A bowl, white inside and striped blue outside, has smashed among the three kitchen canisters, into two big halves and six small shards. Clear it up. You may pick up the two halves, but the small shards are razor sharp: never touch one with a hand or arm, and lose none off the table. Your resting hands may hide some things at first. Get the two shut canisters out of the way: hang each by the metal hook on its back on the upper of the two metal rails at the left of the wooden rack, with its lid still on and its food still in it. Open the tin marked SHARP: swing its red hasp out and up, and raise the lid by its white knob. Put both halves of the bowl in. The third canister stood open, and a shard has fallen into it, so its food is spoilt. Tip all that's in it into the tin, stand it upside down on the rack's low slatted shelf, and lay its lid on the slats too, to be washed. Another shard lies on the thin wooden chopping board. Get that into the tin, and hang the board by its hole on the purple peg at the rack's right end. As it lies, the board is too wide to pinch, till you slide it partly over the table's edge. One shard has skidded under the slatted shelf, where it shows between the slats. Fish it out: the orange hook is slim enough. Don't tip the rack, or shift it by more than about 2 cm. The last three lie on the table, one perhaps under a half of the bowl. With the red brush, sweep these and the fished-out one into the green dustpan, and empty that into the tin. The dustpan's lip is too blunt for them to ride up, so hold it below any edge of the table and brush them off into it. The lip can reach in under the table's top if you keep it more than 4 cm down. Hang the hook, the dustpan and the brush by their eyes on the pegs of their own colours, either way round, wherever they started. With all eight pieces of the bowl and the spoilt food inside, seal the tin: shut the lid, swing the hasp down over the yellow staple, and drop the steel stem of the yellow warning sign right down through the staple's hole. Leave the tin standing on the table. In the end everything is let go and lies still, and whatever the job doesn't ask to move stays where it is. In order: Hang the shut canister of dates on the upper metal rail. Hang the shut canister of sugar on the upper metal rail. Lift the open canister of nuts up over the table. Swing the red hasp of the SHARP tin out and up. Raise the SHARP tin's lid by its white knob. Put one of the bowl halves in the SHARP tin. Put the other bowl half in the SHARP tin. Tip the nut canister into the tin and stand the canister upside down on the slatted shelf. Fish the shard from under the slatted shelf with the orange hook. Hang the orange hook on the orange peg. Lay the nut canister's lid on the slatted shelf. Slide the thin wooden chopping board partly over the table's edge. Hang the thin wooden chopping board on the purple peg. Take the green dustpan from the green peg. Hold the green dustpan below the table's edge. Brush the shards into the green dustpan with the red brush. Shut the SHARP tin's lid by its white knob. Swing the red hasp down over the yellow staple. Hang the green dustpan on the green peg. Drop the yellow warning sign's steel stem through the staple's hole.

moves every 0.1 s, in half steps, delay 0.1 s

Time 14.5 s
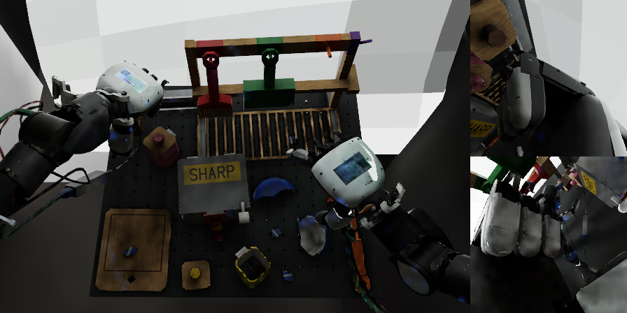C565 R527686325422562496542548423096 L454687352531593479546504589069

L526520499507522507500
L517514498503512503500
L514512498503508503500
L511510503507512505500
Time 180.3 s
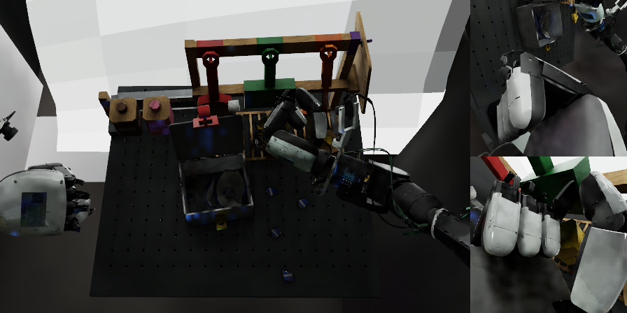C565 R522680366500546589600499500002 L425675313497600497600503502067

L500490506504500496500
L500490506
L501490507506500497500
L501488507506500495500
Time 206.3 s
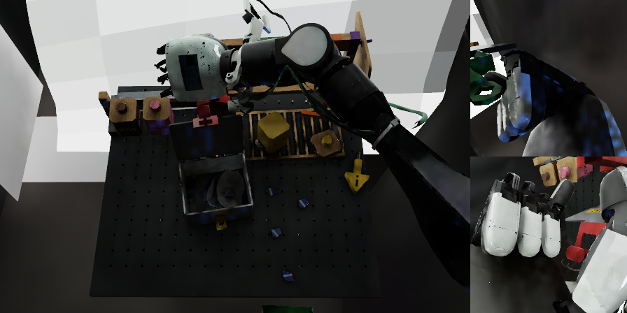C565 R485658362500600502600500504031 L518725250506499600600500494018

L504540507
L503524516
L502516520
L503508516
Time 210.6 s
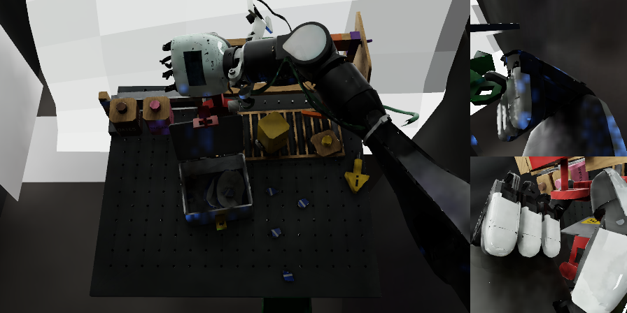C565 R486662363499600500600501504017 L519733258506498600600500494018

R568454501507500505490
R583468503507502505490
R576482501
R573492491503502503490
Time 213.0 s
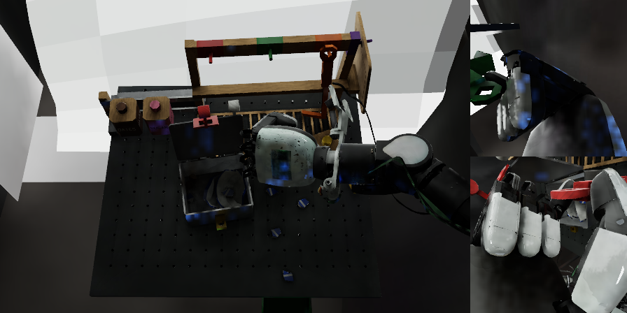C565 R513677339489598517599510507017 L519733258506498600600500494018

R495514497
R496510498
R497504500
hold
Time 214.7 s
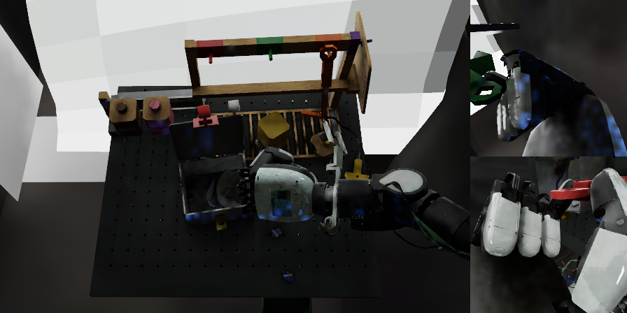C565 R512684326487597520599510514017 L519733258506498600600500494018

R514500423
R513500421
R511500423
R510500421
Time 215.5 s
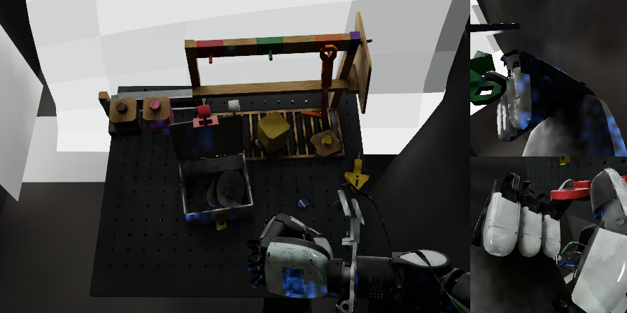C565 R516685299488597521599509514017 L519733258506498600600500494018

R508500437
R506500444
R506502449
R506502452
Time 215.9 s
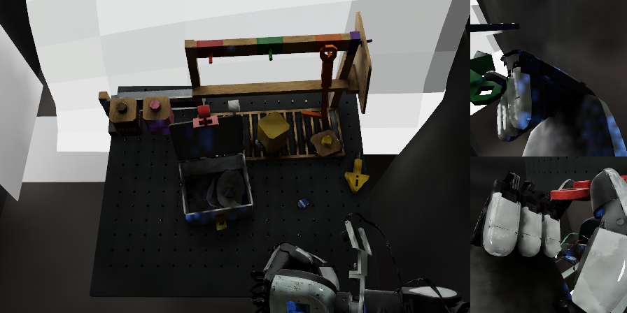C565 R517685289488597521599509514017 L519733258506498600600500494018

R505502455
R503500470
R503500479
R501500483
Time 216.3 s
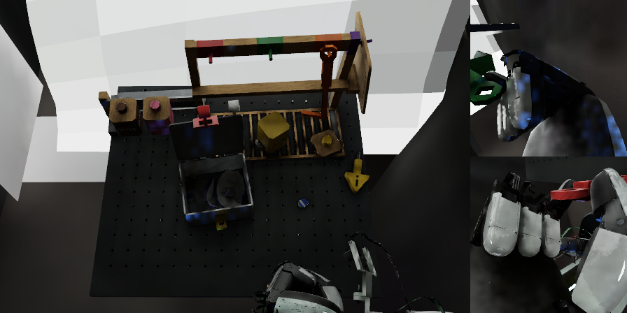C565 R518685283488597520599510514017 L519733258506498600600500494018

R502478487
R500454492
R501458501
R503476506507500499490
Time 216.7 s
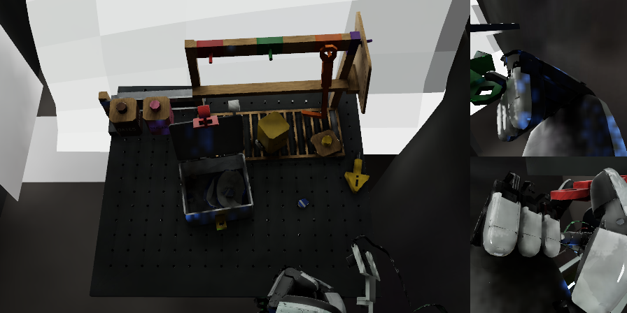C565 R518679281487597518599510513017 L519733258506498600600500494018

R503494503
hold
R497498497
R497498497
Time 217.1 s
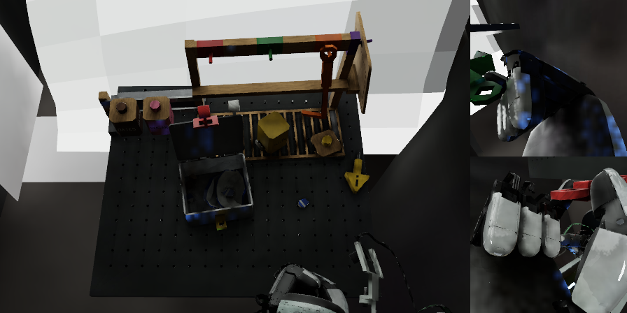C565 R518679281489598519599509513017 L519733258506498600600500494018

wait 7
R507494529499504501490
R514490557499508501490
R519484582506510500490
R515490559504508499490
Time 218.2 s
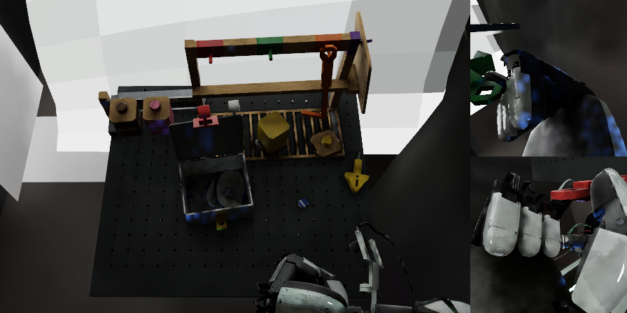C565 R520678288489598517599510509017 L519733258506498600600500494018

R511490557504506499490
R511488563501508501490
R514486579504510502490
R514492557504508499490
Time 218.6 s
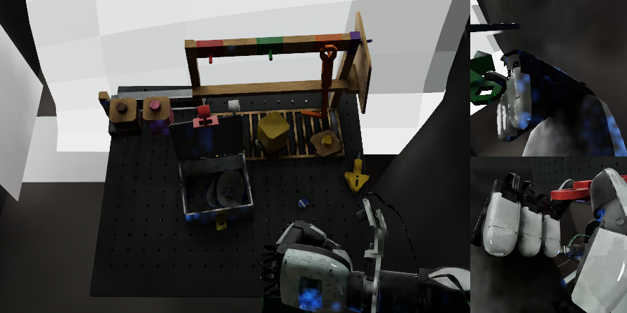C565 R522676299489598518599511504017 L519733258506498600600500494018

R511494557504506499490
R512494564501506501490
R514492579501508501490
R512496556503508500490
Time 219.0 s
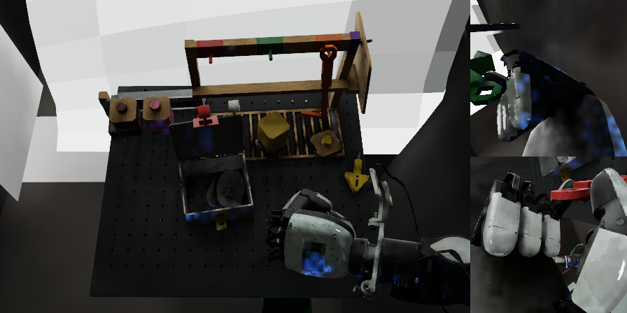C565 R525675310490598518599511499017 L519733258506498600600500494018

R510500556503508500490
R509504561499508501490
R509504567500506500490
R511502557501506499490
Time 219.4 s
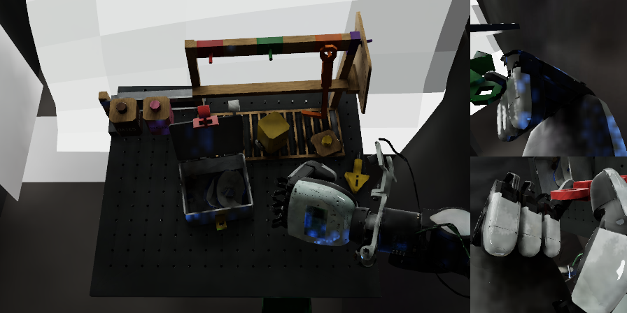C565 R527675321490598519599511494017 L519733258506498600600500494018

R507506544503506500490
R504510537
R504512529499504501490
R504512526
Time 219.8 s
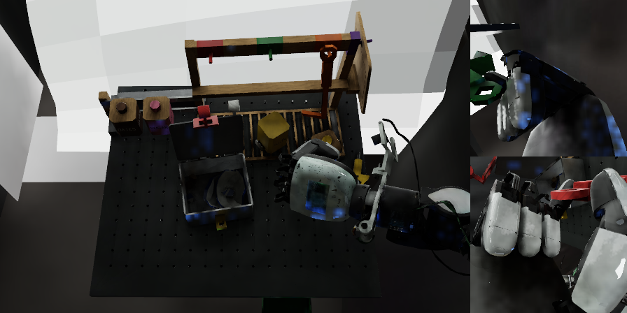C565 R528676328491598520599511491017 L519733258506498600600500494018

R503508521
R503508519499502499490
R502506517
R502506517500502500490
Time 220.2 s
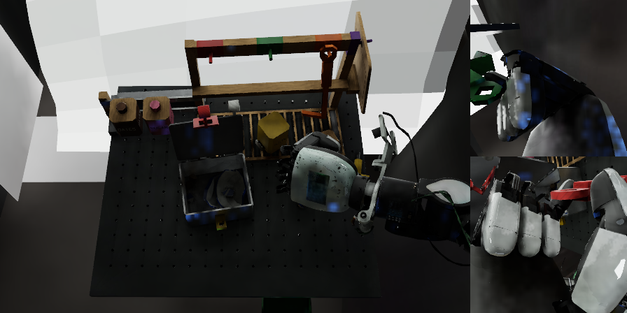C565 R529677331491598519599511490017 L519733258506498600600500494018

R503506519
R502506511
R501504507
hold
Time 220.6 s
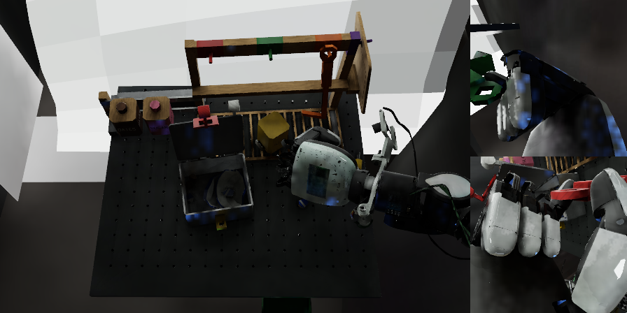C565 R530678334491598519599511489017 L519733258506498600600500494018

hold
hold
hold
hold
hold
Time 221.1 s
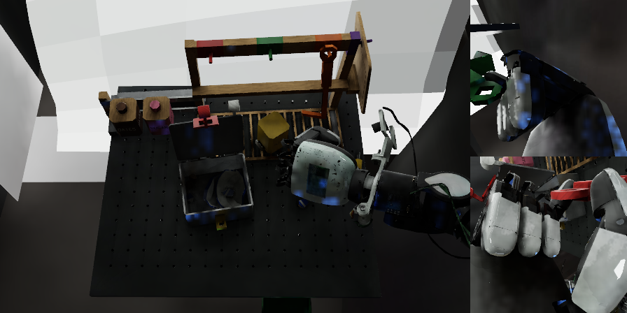C565 R530678334491598519599511489017 L519733258506498600600500494018

hold
R500514500501502499490
R499528499501504499490
R496540496497504497490
R496542496
R495526486
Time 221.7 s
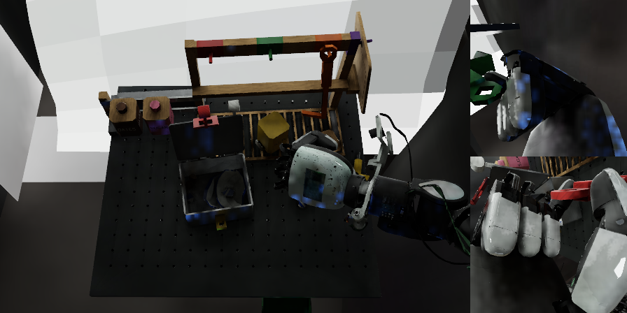C565 R529683334493597521599510487017 L519733258506498600600500494018

R494510476
R489502451
R486502430
R483504418
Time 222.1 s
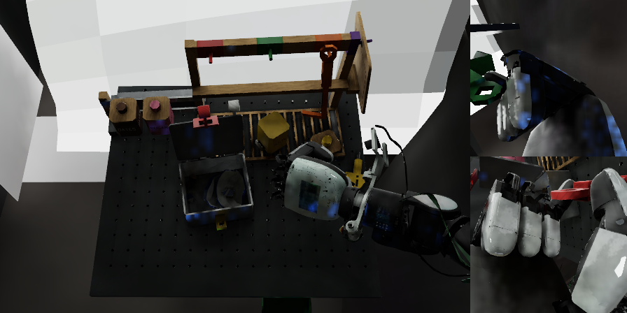C565 R527684328493597522599510487017 L519733258506498600600500494018

R485504417
R488502417
R488502417
R488502417
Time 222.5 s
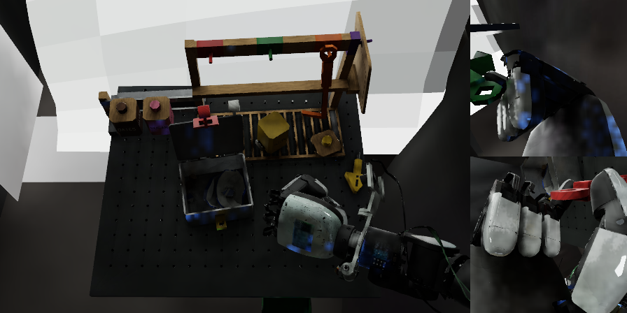C565 R524684313493597522599511487017 L519733258506498600600500494018

R486502416
R486504418
R485504420
R486504427
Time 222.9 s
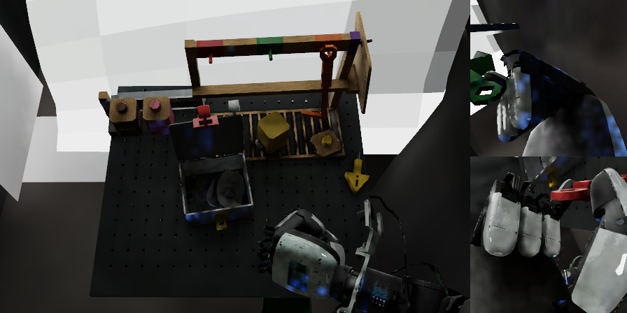C565 R522684299493597523599510487017 L519733258506498600600500494018

R487502431
R488502438
R489502443
R489502448
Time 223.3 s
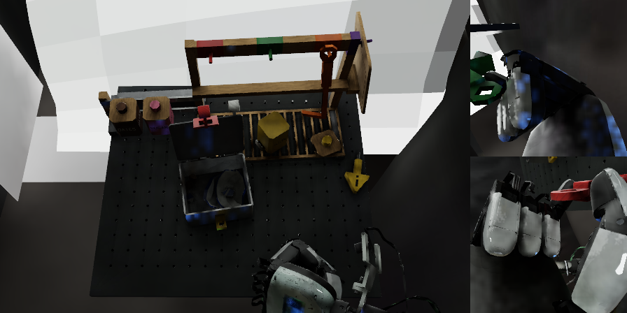C565 R520685289493597523599510487017 L519733258506498600600500494018

R490502453
R493502468
R494502476
R497502481
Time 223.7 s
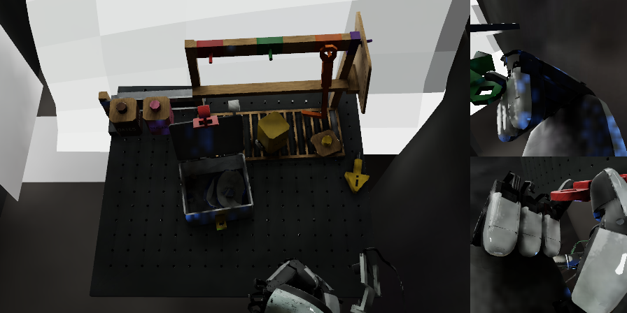C565 R519685283493597522599510487017 L519733258506498600600500494018

R495478486
R496454490
R500460497
R503476506506502497490
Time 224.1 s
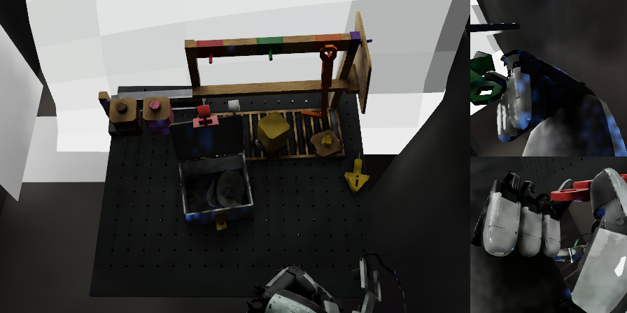C565 R519680281492598520599511487017 L519733258506498600600500494018

R501494501
hold
R497496497
R497498497
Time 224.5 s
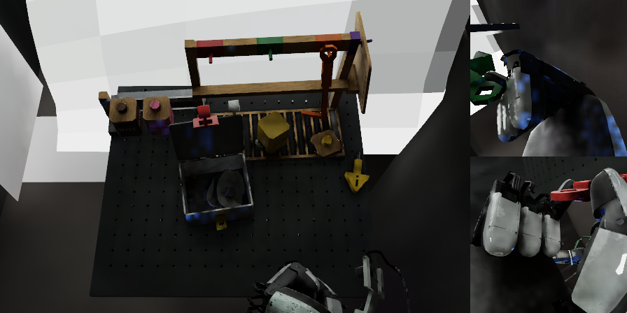C565 R519680281494598520599509486017 L519733258506498600600500494018

hold
R497498497
R497498497
R497498497
R497498497
R497498497
R497498497
R499488523499498501490 L500496482
R499478547497496500490 L499492463
R503468567506498497490 L500484452
R510468569507500496490 L500478449
R507474556506498497490 L500456467
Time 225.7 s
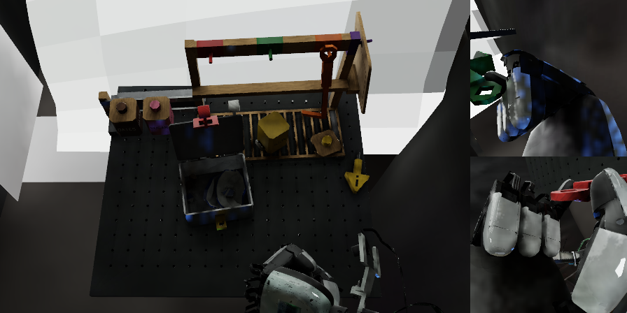C565 R518677288493599514599509488017 L519730251506496600600500494018

R506476551509498498490 L498438486
R504480547 L493426507
R503480543503500497490 L493424517497498497490
R501480540 L490428531495494497490
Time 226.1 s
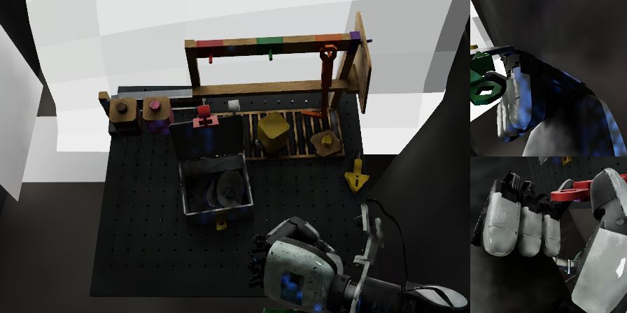C565 R519674296494599513599508488017 L518717250505497600600500495018

R499478541507496499490 L486434539493490498490
R500486530 L488456529494492500490
R500486530 L485464537493490498490
R498486531500498500490 L480464550492486500490
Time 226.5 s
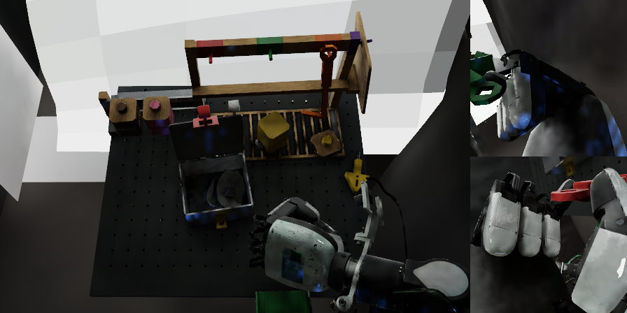C565 R519671302494599514599508489017 L516708256499501600600500502018

R498484528 L482464546495486497490
R501480540 L482466549495484497490
R500480545501498499490 L480468556492482500490
R498480542 L483470547493486498490
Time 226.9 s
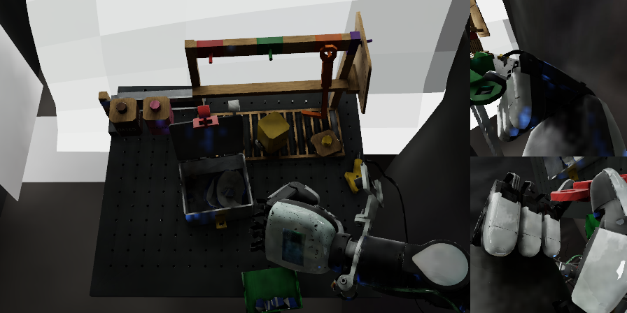C565 R519668308494599512599507491017 L513701266487506599599499513018

R497476554501496499490 L482470546495488497490
R498472564 L482472546493486498490
R497466575501496499490 L482470551493484498490
R500466578501496499490 L483468550495484497490
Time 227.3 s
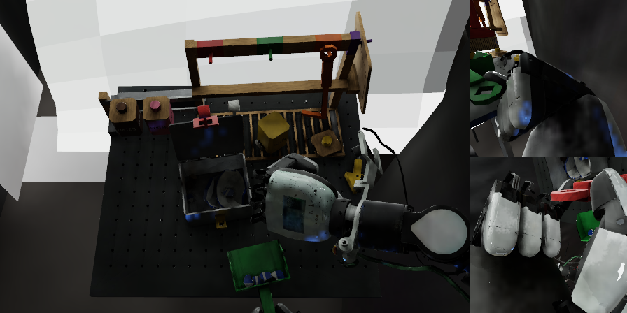C565 R520664319495599511599506492017 L509696276477511597597499524018

R497468578500494497490 L483470547496486498490
R496470576 L483470547494486500490
R496478555500498500490 L487478533496490498490
R491482553497498500490 L488480535497492497490
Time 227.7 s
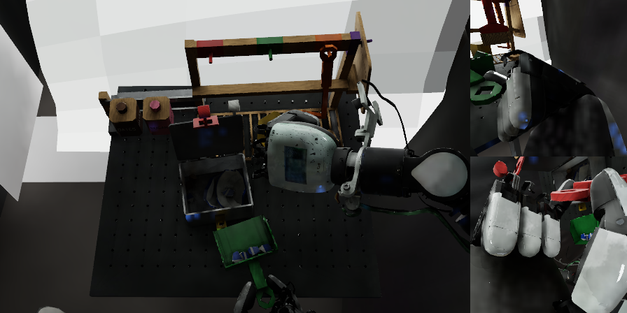C565 R520659332495599511600505494017 L506691285468514594594499533018

R489482563496496498490 L486482542494490500490
R486478577499496499490 L482478551496488501490
R490482557 L487480536499492499490
R486488556497498500490 L484486536
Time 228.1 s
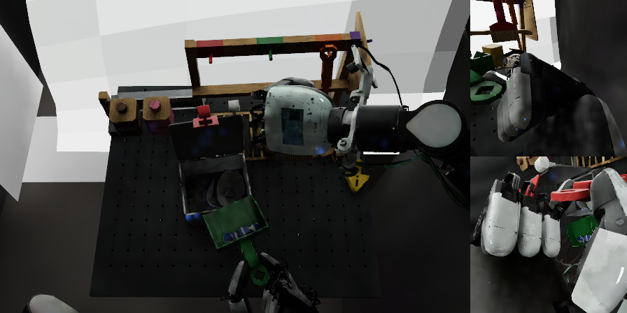C565 R519656344496600508600504495017 L503688293461517591592499539018

R480490561496494498490 L481490544497498500490
R477486577 L474488555499496501490
R482488551 L482490537
R463494536497498500490 L492494515
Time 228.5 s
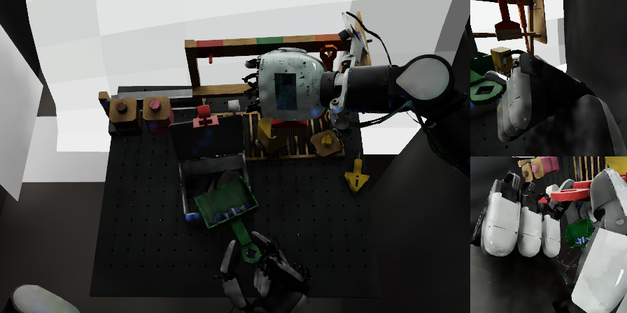C565 R516654355497600507600503497017 L499686301459518590591499541018

R443496535494496500490
R433496542497496500490
R423498531497496500490
R420502521496496498490
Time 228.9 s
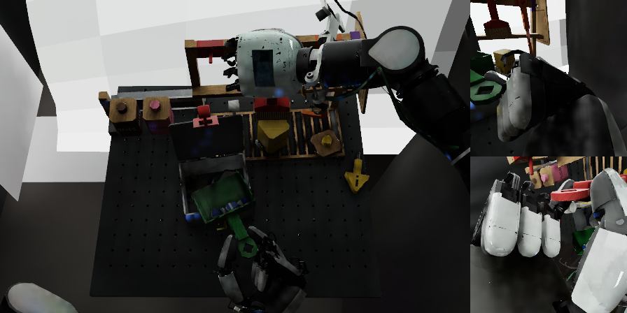C565 R506653362497600504600503499017 L499686301460518590591500541018

R420504515
R446500508
R455508500499496501490
R460516498
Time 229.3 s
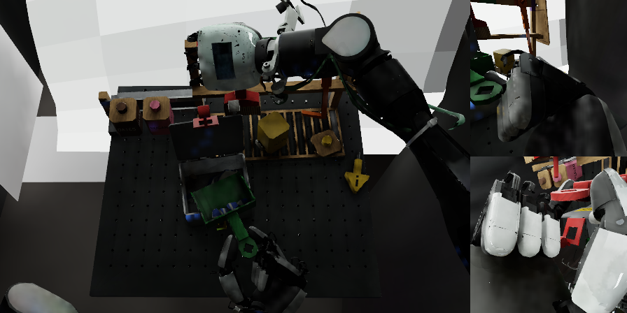C565 R494654363497600502600503503017 L499686301460519590591500541018

R466520501
R476514500
R478512496499500499490
R482510498
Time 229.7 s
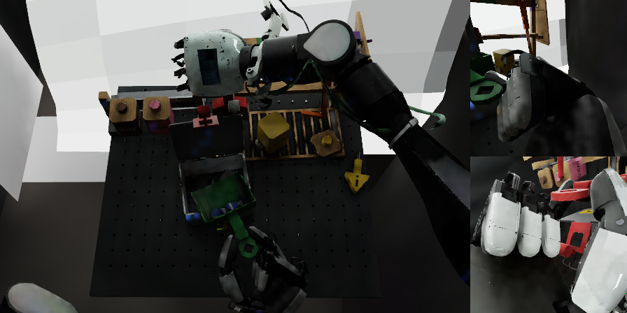C565 R490658363498600502600502503017 L499686301460519590591500541018

R486512499
R487512498
R489510497
R489510497
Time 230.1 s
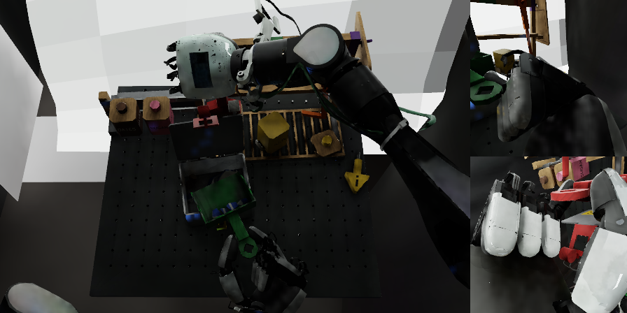C565 R488660363498600501600502502017 L499686301460519590591500541018

R487510498500498500490
R489506497
R490500495
hold
